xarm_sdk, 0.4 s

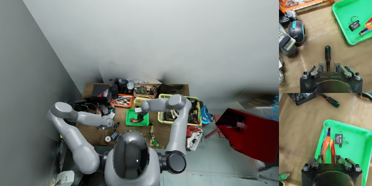R 432 -28 53, -7 25 -97, 97 23 -1, 31. L 371 185 72, 23 -11 -97, -43 -90 0, 29. Camera -91 -21 1475, 51 -1 -86, 0 -100 2
right.set_servo_cartesian([432.0, -28.0, 52.8, -179.2, -14.9, 103.0])
right.set_gripper_position(255)
left.set_servo_cartesian([371.3, 185.1, 71.8, 180.0, -14.7, -25.8])
left.set_gripper_position(239)

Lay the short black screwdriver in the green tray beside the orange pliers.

right.set_servo_cartesian([435.7, -25.2, 51.9, -179.5, -15.1, 103.2])
right.set_gripper_position(145)
left.set_servo_cartesian([370.3, 186.0, 72.7, 180.1, -14.7, -24.2])
left.set_gripper_position(237)
